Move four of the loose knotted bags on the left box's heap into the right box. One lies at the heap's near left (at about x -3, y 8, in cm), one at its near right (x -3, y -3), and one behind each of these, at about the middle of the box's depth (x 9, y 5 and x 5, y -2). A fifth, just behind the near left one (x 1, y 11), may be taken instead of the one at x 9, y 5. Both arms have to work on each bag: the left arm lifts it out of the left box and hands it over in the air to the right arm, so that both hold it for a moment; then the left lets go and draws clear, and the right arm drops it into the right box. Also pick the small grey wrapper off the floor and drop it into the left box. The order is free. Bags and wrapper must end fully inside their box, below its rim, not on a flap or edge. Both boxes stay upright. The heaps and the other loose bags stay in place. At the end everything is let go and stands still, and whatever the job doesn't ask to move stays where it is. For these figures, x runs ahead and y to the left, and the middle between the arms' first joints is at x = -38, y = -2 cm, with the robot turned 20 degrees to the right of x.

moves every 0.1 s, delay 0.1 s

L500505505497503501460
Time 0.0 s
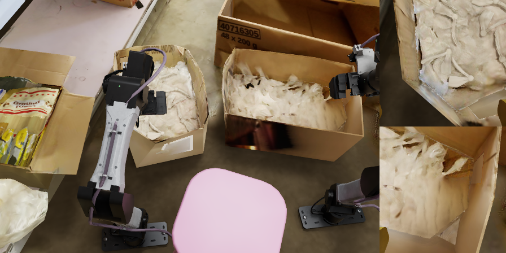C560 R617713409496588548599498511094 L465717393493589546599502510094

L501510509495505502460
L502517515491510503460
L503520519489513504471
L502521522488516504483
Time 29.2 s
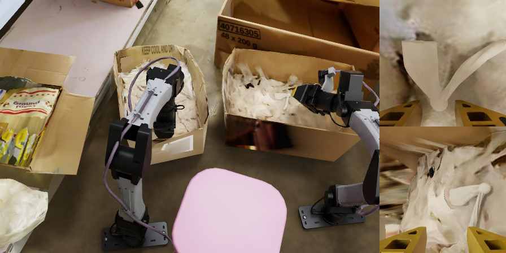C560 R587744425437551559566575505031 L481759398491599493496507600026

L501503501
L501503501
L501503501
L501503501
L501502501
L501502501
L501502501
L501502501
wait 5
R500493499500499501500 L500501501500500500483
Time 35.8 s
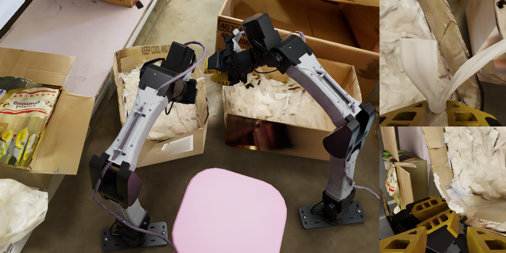C560 R514704414418556508556583496031 L498717406523583551596489475011

L502501501
L501503501
L501503501
L501503501
L501503501
L501503501
L500503501
L500502501
L500503502
L500502501
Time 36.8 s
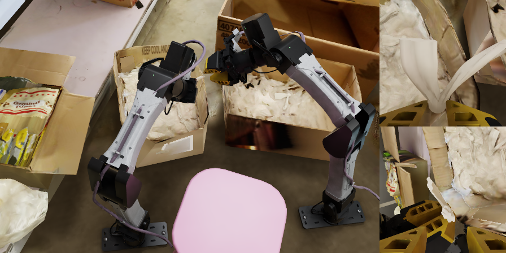C560 R514704414418556508556583495031 L499716406524582551596489474011

hold
hold
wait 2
R494505500
R488509500
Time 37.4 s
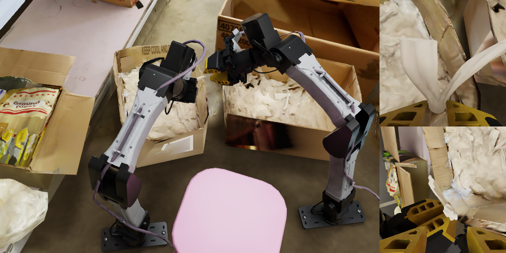C560 R513703414417555508555583496031 L499717406523583551596489474011

R486514499
R491516499497501497500
R494518500497501497500
R494518501497501497500
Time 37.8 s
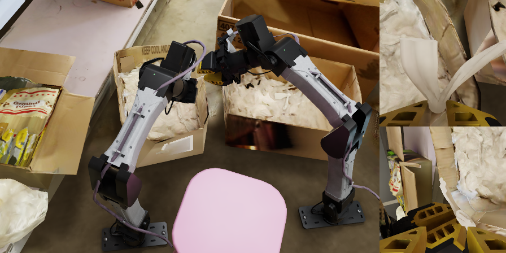C560 R509703414416554509554584498031 L498717406523583551596489474011

R493520501497501497500
R493522501496501496500
R493523500496500496500
R491525500496500496500 L502499500
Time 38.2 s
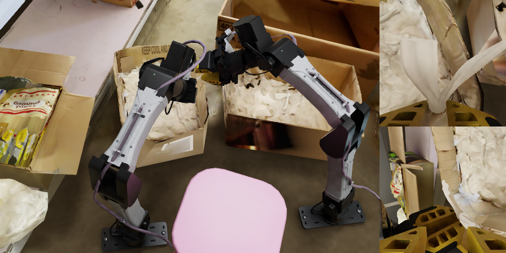C560 R508703415416553510553585498031 L498717407521583551597490476011

R491525500496500496500 L503499500
R493525499496500496500 L504499499500502498500
R494524498495499495500 L506499498500503498500
R495525498495499495500 L506499498500503498500
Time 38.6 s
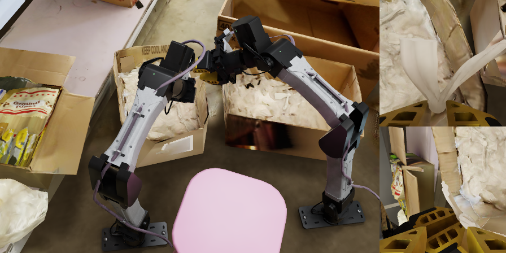C560 R507704415416552511553585498031 L497717407520583552597491477011

R495524498496499495500 L506499498500503498500
R495524498495499495500 L506499498500503498500
R495524498495499495500 L506499498500503498500
R495523497496499496500 L506499498500503498500
R496522497496499496500 L506498497500503498500
R496522497496499496500 L505498497500503498500
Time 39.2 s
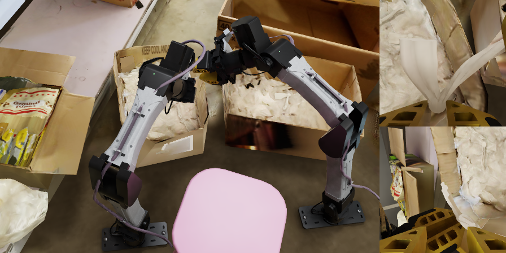C560 R507704416416553511553585498031 L497718407520584551597491477011

R496521496496498496500 L506498498501503498500
R496521496496498496500 L506498498501503498500
R496521496496498496500 L506498498500503498500
R496521496496498496500 L505498497500503498500
R496521496496498496500 L505498497500503498500
R496520496496498496500 L505498497500503498500
R496520496496498496500 L505498497500503498500
R496520496496498496500 L506498497501503498500
R496520496496498496500 L505498497501503498500
R496520496496498496500 L505498497500503498500
R500500500500500500500 L505498497500503498500
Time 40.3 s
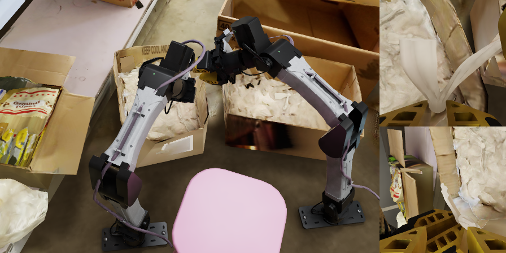C560 R507704416416553512553585498031 L497718407520583551597491477011

L505497497500503498500
L505498497500503498500
L505497497
R505497498499499499500 L505497497
R510493497 L505497497
R509488496498498499500 L504498498
R506484496498497499500 L501497499
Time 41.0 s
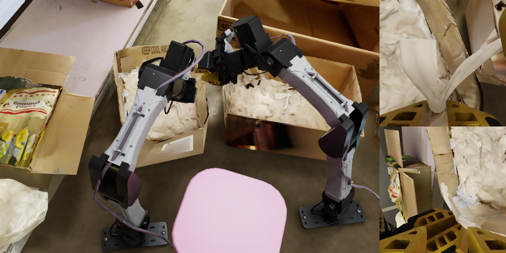C560 R509704415418556511556583495031 L499718406525583549596487474011

R505489497499497501500 L497498500
R505494497501497502500 L494499501502497503500
R507497497502496503500 L494499501502497503500
R509500496501496502500 L495499500501498502500
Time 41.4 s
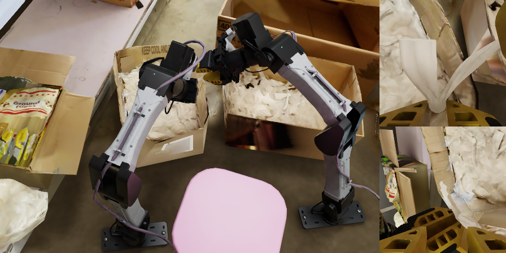C560 R509704415418557510557582494031 L499717407524583550596488473011

R512502495501497501500 L496499500
R512504495 L496499500
R513506495 L496498500
R513507496 L496498501
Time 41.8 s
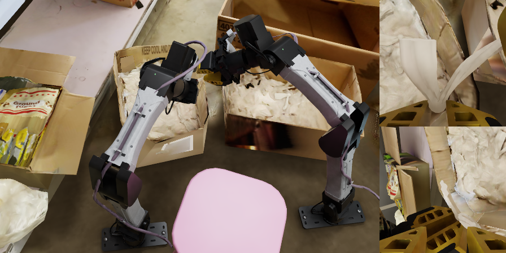C560 R510704415417556510556583496031 L500718406524583550595489472011

R512506497 L495498501
R510502497 L495498501
R509497496 L496498501
R508495496 L496499501
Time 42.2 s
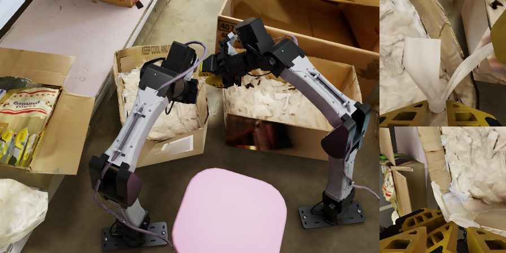C560 R511708415419557509557582494031 L499717406524583550595489472011

R508494496 L496500502
R507493496 L496500502
R506493497 L497501502
R505493497 L498501501
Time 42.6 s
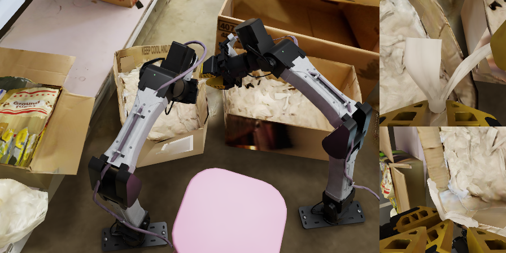C560 R511708413418557507557582495031 L500716406525582551595488472011

R504492499 L497503500
R504491500 L498505500
R504491501 L498506501
R503493502 L498506501
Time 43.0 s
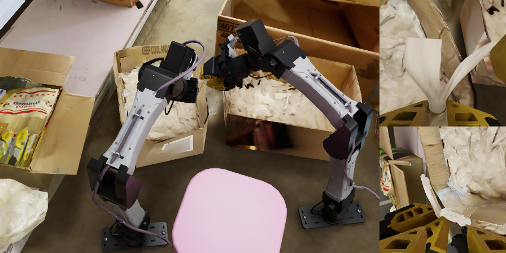C560 R512707412418557506557582496031 L500716406526582552595488472011

R502496502 L498505501
R500498502 L498505501
R500498501 L499504502
R500498501 L499504502
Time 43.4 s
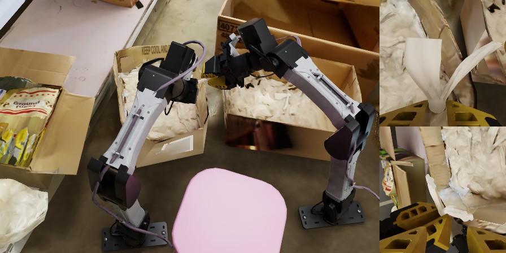C560 R512707413418557507557582496031 L499716406525582551595488473011

R499498501 L500504502
R499498501 L500504502
R499498501 L499503502
R499498501 L500502501
R499498501
hold
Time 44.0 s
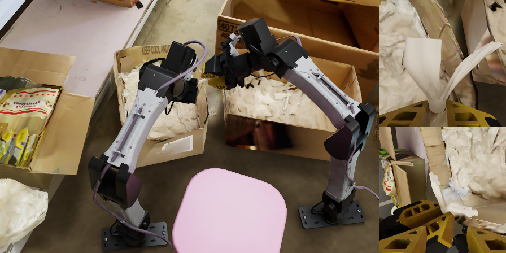C560 R512706413418556507556583496031 L499717406524583551596488473011

hold
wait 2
R503502501499500502509
R505502502498501505509
R508507501497501509500
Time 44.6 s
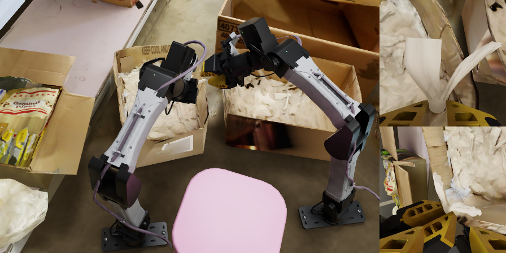C560 R513705415415552510553585498039 L499717406524583551596488473011

R511512498494501511500
R509513494492500508500
R506514493491500507500
R503514494492499508500
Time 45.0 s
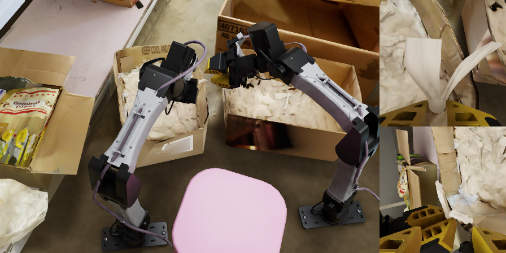C560 R515706416410543511543590497039 L499717406524583551596488473011

R505515494492499508500
R506517494491500508500
R505516494491500508500
R504516494491499507500
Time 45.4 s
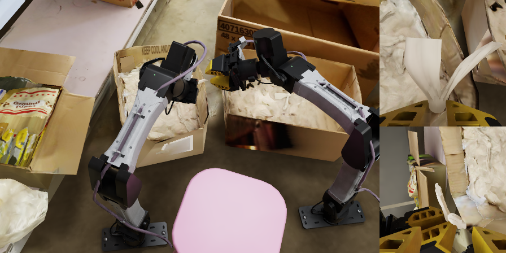C560 R515708416407534512534594496039 L499717406524583551596488473011

R504514493492499504500
R503512493492499501500
R503509493494499501500
R503506494496499501500
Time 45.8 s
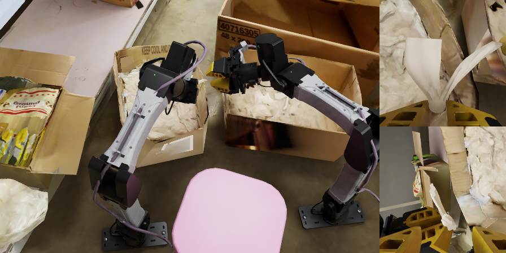C560 R516710416406532511531595492039 L499717406524583551596488473011

R503507494496499500500
R502508495496498500500
R502507496497499500500
R501505497
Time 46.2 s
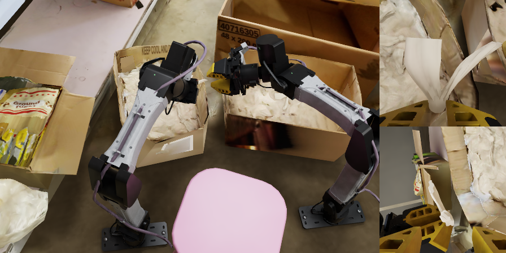C560 R516712415406532509531595490039 L499717406524583551596488473011

R500502499
R500499500
hold
hold
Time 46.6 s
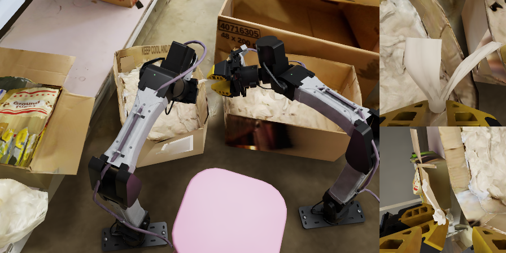C560 R516712415406532509531595489039 L499717406524583551596488473011

hold
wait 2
R495501501
R489502501
R485503501
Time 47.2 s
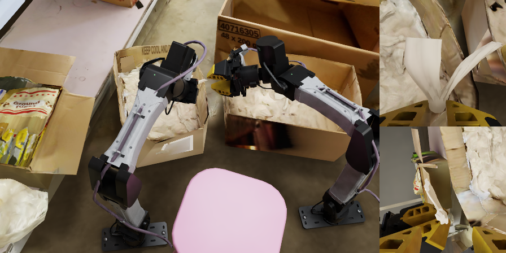C560 R516711415405531509530595490039 L499717406524583551596488473011

R483504503
R481506503
R481506504
R481505506
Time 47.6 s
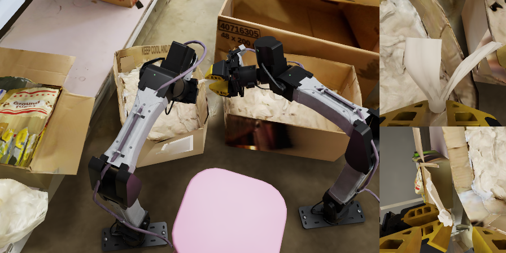C560 R514712414405531509530595489039 L499717406524583551596488473011

R481503506
R480502505
R481503505
R484503505
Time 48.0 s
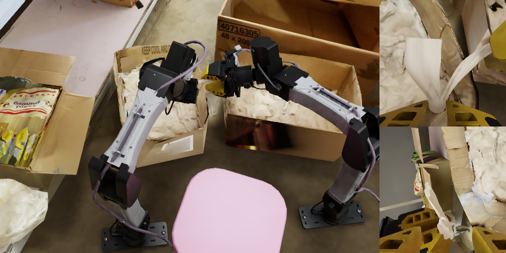C560 R511712415405531509530595489039 L499717406524583551596488473011

R487503505
R489502504
R488501504
R491503502
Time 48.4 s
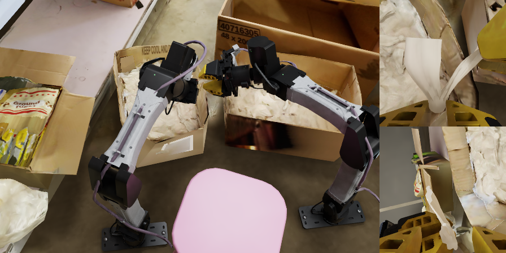C560 R509712415405531509530595490039 L499717406524583551596488473011

R495502502
R498501501
hold
hold
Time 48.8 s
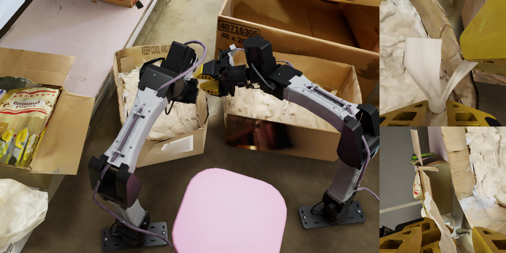C560 R508713416406531510530595489039 L499717406524583551596488473011

hold
R500500500499499500460
R500501500499499500460
R500501500499500500485
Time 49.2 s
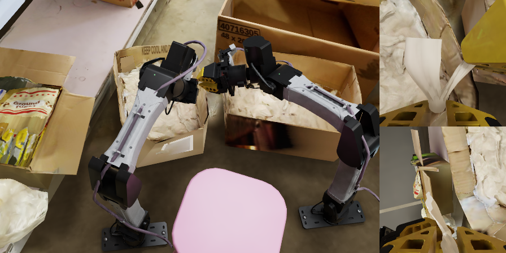C560 R508713416406531510530595489007 L499717406524583551596489473011

R500501500500500500494
R500500500500500500494
R500501500500500500494
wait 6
L500500500500500500516
L500500500500500500516
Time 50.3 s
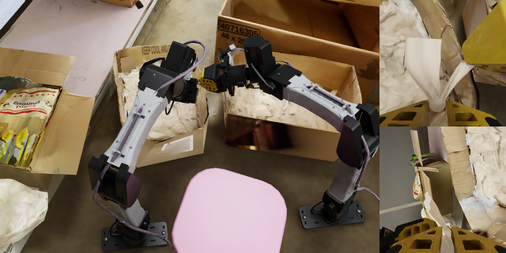C560 R508713416406531510530595489006 L499717406524583551596489473017

L500500500500500500509
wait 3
L498494497502500499500
L497487494504500498500
L495479490507500497500
L493471485509500496500
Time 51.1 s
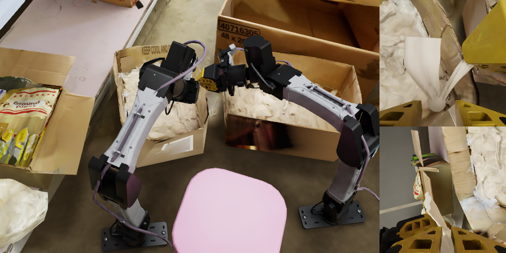C560 R508713416405531510530595489006 L499716406524582552596488473026

L491477478506497497500
L491488474501495498500
R512502499 L490506476495490499500
R524502498 L492517478491487499500
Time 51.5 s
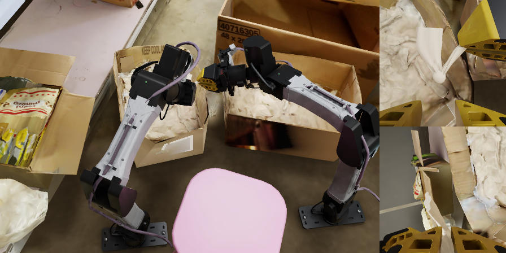C560 R508715416406532509531594488006 L496712399524581554596487477026

R537503499502502498495 L493524486490484499500
R548493500507503498495 L494524493490484499500
R546485500510503499495 L495521497492485499500
R546486500512504499495 L496522501492486500500
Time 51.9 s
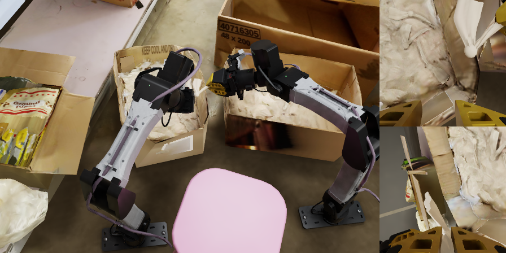C560 R518717417408536513534593487006 L495717396519585549598484490026

R546494501512505497495 L498527504490486501500
R547500503511506495495 L499529506489487501500
R547502506512506494495 L499529507489487501500
R548502508513507494495 L499528507490487501500
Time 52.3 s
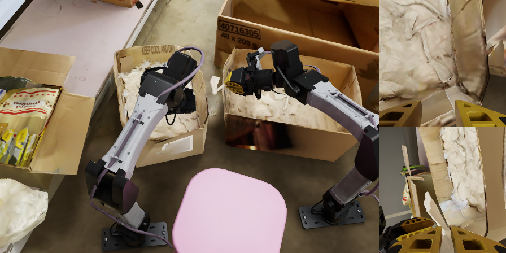C560 R531718418410538521537592492006 L496724399513590542599484503026

R548503509514507494495 L498526507490486501500
R547505509514508493495 L498525508490486501500
R547507509513508493495 L498524509490486500500
R546508509513507493495 L499520511492486500500
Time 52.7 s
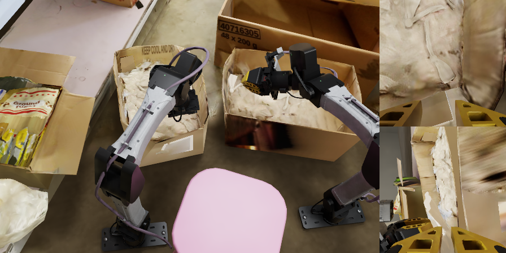C560 R545721421415541532542591497006 L497733400508594532598487515026

R545511511512507492495 L498517512493486499500
R545512511513507492495 L499515513493485499500
R543512510513507492495 L499515513493486499500
R542513511513508492495 L500517512493486499500
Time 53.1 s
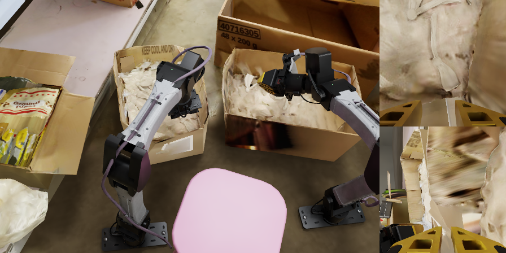C560 R558727426421544542548588500006 L497739404503597524595490528026

R540512511514507493495 L500517511493486498500
R538512510513507493495 L501515510493486498500
R529508506510505494495 L501509508495489498500
R522508503509504494495 L501508507496490498500
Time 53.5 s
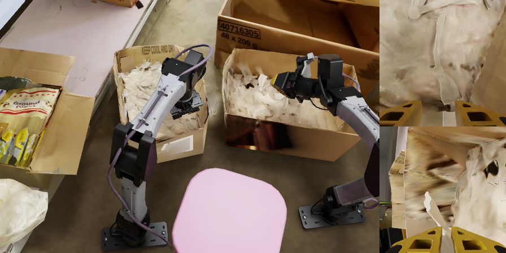C560 R569733429426544552553584504006 L497746406500599516592494539026

R518507503509504495495 L500507505497491498500
R518509502508504495495 L500507505497492498500
R517508502506504496495 L500507505497493499500
R515505502506504496495 L500506505497494499500
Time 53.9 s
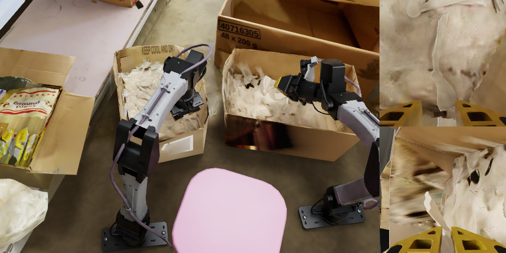C560 R572737430429544556556582507005 L497748407499599512589495545026

R514503502506504497495 L499505504498494499500
R513503501505504497495 L499504504498494499500
R514504501505504497495 L499503504498494499500
R513503501505503497495 L499504504498495499500
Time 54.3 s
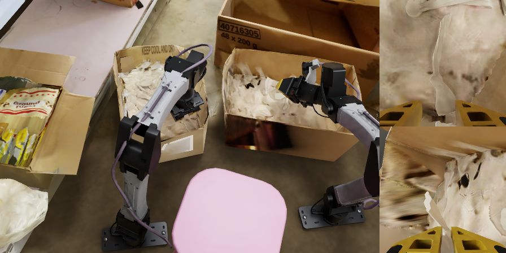C560 R574740431431543559558581508005 L497750408499600510588497548026

R513502501505503497495 L499504504499495499500
R510499501504502497495 L499502503499496499500
R509498500503502498495 L500501503499497499500
R508497500503502498495 L500501503499497499500
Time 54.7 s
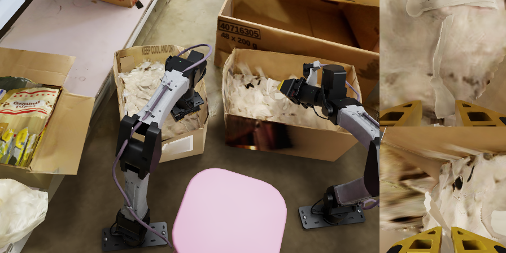C560 R575741432432543560559580509005 L497751408499600509587497549026

R508497500503502498495 L499500503
R508497500503502499495 L499499503
R508497499503502499495 L499499502
R506496499503501499495
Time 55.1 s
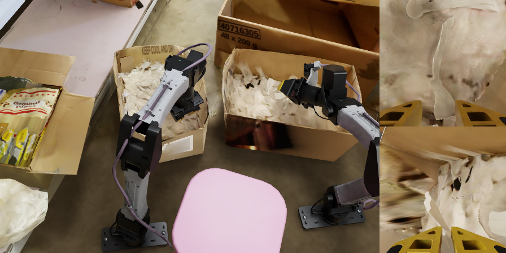C560 R576742432433543561560580509005 L497751408499600508586497551026

R503495499
R502497500
hold
hold
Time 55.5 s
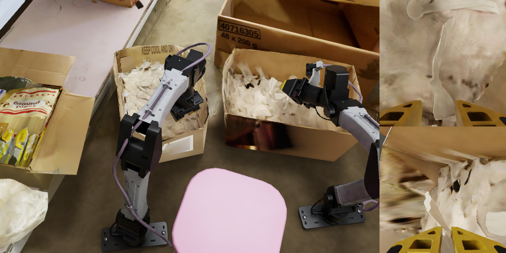C560 R577740431434542562560579510005 L497751408499600508586497552026

hold
hold
R500500500500500500527 L497507502501503500500
R500500500500500500527 L495513503501505500500
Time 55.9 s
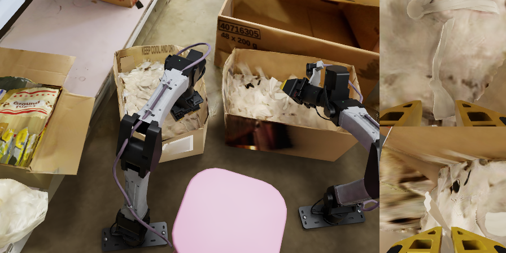C560 R577740432434542562560579510013 L497751409500600509585496552026

R499500500500500500518 L493517501500506500500
L494518495497506501500
L496515494498505501500
L499514495499504501500
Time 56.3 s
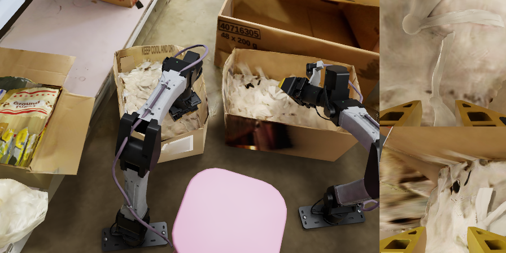C560 R577740432434542562560579511031 L496755411500600510587495549026

L498513494499503501500
L498511494
L498510494
L498508494
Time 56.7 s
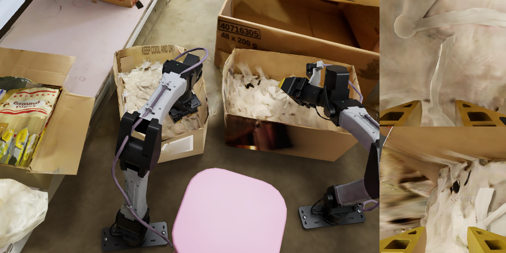C560 R577740432434542562560579510031 L496758411500600509587495549026

L499507494
L499507494
L499506494
L498505493
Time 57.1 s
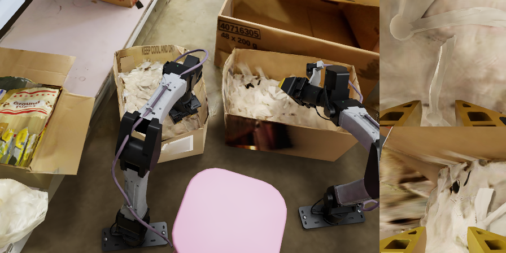C560 R577740432434542562560579510031 L496759411500600509587495549026

L498504494
L499504494
L499503494
L499503494
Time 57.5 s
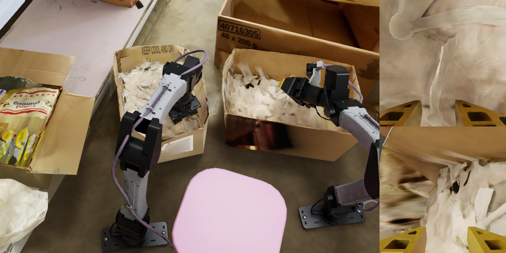C560 R577740432434542562560579510031 L496759411500600509587495549026

L499502494
L499502494
L499502494
L499502495
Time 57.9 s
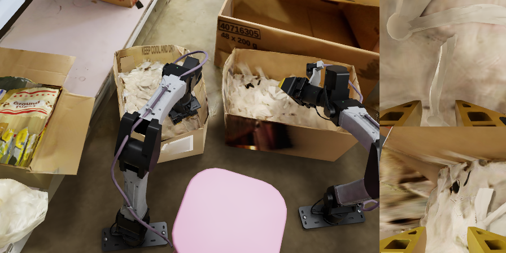C560 R577740432434542562560579510031 L496759410501599510588494547026

L499502497
L499502497
L499502498
L499501498
L500501498
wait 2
R501494497500498501500 L499501499499499500483
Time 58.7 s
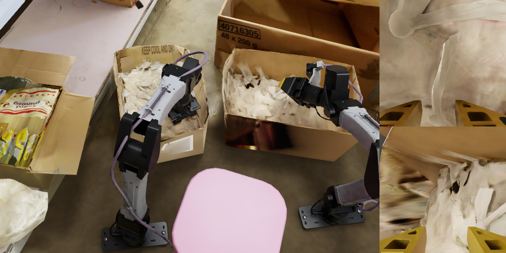C560 R577740432434542562560579510031 L495760410500600510588495547022

R502488495501496502500 L499501499499499500483
R497478490502493503500 L501501501500499499492
R492469488504490504500 L503501503
R483461488507488505500 L503501502
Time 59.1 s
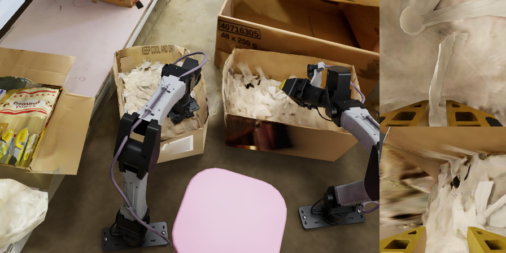C560 R576738428431542558558581511031 L494760409499600509588497547011

R478456489509486505500 L503501502
R472458488509486505500 L501490501500502499500
R467462486508485505500 L500479501501504499500
R464465485508485506500 L500471504504511500500
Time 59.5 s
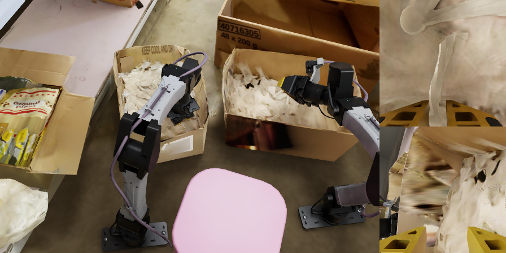C560 R571731425424536554553582520031 L494759407499600505588499547011

R464465486507485506500 L501464512510518500500
R463466486507486506500 L500460516514523501500
R462466487507486507500 L499456515515526502500
R462469488506487507500 L499450513516528502500
